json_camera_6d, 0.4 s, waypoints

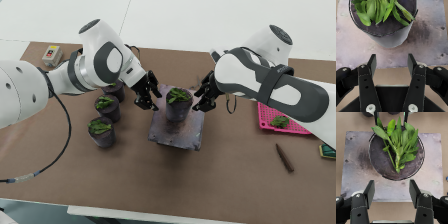R 98 -36 818, -48 42 77, 18 -82 55, 56. L -39 -35 860, 48 56 68, -21 82 -53, 55. Camera 864, -1 -55 -84
{"right": {"position": [0.098, -0.036, 0.818], "rotation": [-0.861, -0.397, -0.316, 0.175, -0.817, 0.549], "gripper": 0.056}, "left": {"position": [-0.039, -0.035, 0.860], "rotation": [0.850, -0.112, -0.514, -0.211, 0.822, -0.529], "gripper": 0.055}}

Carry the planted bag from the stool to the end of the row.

{"right": {"position": [0.096, -0.020, 0.843], "rotation": [-0.858, -0.414, -0.303, 0.206, -0.819, 0.535], "gripper": 0.056}, "left": {"position": [-0.026, -0.033, 0.871], "rotation": [0.848, -0.127, -0.515, -0.203, 0.820, -0.536], "gripper": 0.056}}
